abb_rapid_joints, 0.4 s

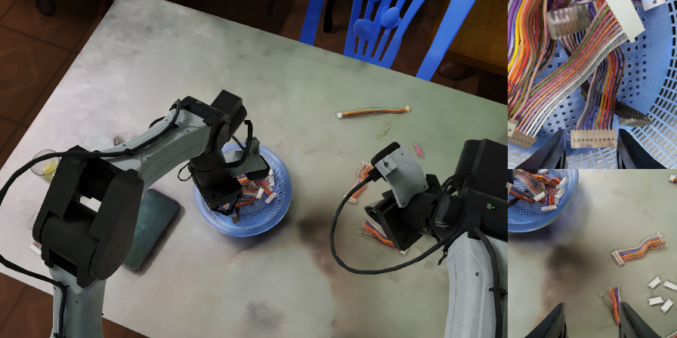R joints -18 69 59 -61 -30 -53, 262 -229 187, 43 38 -82, 65 -76 -2, 36. L joints -26 122 87 -61 14 32, 312 29 27, -20 -16 -97, -82 -51 26, 34. Camera 0 -42 872, 42 2 -91, 4 -100 0
T_ROB_R: MoveAbsJ [-18.3,68.7,58.9,-61.0,-29.7,-53.2], vmax, fine, tool0;
T_ROB_R: g_MoveTo 35.6;
T_ROB_L: MoveAbsJ [-26.5,122.0,86.9,-61.2,13.6,32.1], vmax, fine, tool0;
T_ROB_L: g_MoveTo 34.5;

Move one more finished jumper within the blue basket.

T_ROB_L: MoveAbsJ [-26.7,122.4,87.3,-61.2,14.1,31.8], vmax, fine, tool0;
T_ROB_L: g_MoveTo 27.3;
